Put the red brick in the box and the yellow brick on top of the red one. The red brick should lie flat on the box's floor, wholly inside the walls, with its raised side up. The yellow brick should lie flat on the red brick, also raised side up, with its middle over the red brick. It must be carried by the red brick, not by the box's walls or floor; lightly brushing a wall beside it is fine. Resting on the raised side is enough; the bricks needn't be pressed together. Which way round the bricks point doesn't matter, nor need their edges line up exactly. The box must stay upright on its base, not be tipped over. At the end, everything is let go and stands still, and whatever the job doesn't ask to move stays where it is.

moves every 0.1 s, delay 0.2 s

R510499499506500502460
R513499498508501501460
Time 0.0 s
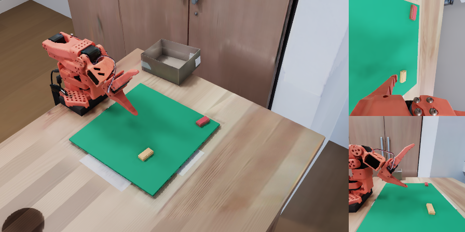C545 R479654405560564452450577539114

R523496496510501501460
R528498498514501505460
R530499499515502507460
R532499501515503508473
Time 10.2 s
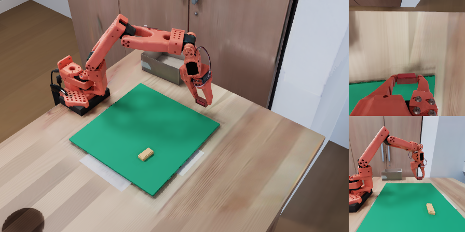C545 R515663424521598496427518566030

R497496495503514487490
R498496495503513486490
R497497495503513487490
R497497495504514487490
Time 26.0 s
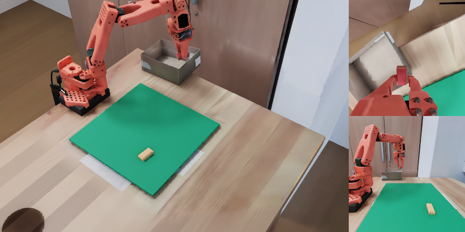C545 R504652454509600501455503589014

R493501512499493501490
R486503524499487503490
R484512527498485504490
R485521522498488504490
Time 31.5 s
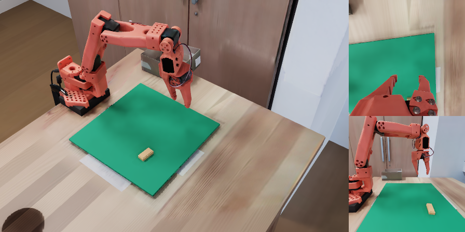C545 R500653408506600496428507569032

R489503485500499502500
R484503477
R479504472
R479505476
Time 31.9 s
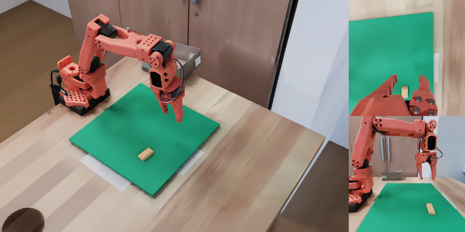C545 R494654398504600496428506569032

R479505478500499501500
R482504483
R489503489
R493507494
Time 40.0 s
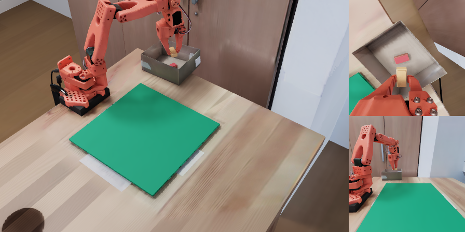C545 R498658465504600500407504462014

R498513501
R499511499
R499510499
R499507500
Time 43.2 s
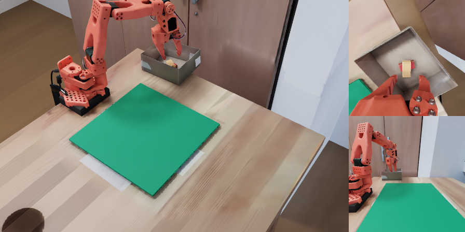C545 R496656465506600501408505462032

R503478462502517496500
R500484470501514497500
R500487476501511497500
R499493484501507499500
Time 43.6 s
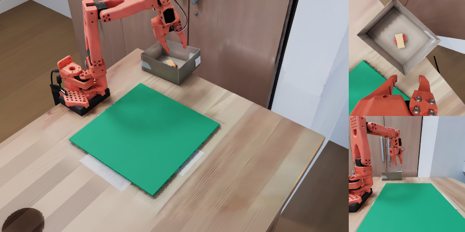C545 R499646453516599504403516481032

R497488478501511497500
R495481467501516495500
R497487477501511496500
R498496492500504499500
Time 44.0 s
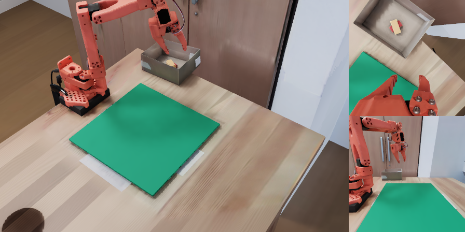C545 R498641444521598503402521496032

R499499498
R499499498
R498500498
R499499498
R499500498
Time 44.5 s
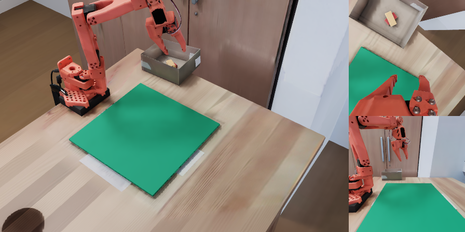C545 R498639441523597502403523502032

hold
hold
hold
hold
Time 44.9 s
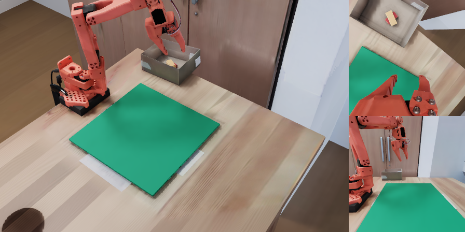C545 R498639440523597502403523503032

hold
hold
hold
hold
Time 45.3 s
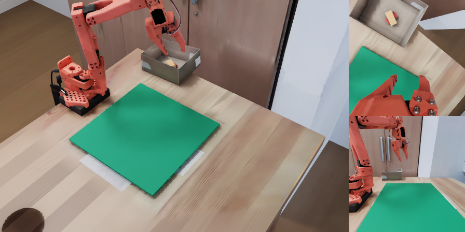C545 R498639440523597502403523503032

hold
hold
hold
hold
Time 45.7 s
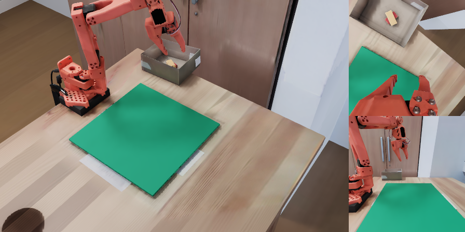C545 R498639440523597502403523503032

hold
hold
hold
hold
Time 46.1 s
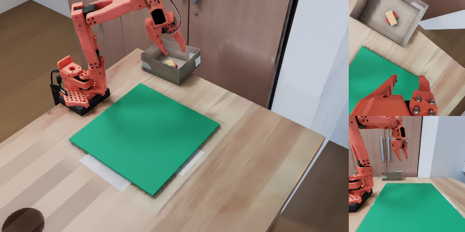C545 R498639440523597502403523503032

done
